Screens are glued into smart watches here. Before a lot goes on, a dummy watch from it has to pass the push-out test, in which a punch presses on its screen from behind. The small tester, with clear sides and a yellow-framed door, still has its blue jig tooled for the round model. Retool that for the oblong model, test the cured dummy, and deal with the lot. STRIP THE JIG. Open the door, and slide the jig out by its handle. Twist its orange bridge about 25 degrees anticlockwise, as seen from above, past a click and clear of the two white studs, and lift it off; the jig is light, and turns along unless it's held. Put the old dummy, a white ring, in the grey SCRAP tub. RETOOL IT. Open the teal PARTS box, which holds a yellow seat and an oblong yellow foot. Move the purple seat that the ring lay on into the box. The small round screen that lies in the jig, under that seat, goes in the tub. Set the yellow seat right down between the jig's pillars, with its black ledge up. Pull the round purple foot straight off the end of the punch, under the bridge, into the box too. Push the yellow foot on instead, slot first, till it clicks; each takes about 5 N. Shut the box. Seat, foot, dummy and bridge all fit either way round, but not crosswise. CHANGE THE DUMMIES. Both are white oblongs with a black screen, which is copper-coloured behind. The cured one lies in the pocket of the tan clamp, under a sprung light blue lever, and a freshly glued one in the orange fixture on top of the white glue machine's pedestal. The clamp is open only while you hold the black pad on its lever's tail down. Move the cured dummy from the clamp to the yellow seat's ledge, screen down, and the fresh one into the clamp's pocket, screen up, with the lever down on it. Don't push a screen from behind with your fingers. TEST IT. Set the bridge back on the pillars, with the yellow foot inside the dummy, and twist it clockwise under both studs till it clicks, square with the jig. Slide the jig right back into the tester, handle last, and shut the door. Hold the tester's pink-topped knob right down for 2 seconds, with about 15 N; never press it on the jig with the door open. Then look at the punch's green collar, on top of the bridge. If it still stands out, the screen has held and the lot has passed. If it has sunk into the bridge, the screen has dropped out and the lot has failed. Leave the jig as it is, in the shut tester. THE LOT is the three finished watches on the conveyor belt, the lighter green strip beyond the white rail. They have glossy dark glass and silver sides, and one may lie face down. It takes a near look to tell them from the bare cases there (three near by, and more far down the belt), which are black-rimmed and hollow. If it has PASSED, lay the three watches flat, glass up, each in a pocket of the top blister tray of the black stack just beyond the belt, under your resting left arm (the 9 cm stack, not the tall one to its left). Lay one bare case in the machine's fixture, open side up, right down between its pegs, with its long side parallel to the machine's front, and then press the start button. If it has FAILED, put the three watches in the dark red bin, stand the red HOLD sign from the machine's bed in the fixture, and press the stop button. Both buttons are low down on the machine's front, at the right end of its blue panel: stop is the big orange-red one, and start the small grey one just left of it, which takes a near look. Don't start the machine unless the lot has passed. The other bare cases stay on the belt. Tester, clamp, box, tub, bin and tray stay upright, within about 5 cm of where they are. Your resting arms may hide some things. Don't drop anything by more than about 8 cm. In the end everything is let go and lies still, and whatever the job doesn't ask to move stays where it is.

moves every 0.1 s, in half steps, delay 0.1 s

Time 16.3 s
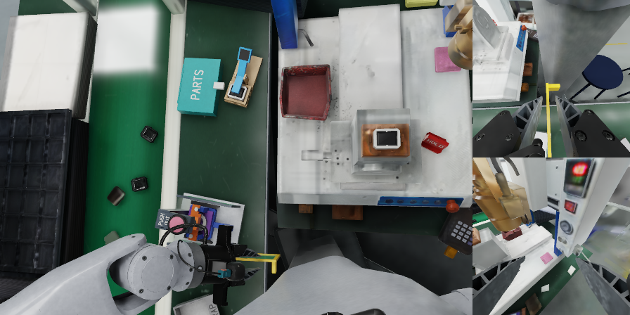C576 R597651311441558556569500572082e614575212 L463690221550586494492498400024e381586197

L412506577514514565510
L410554578514516570507
L436574553510516561500
L466574532507514548500
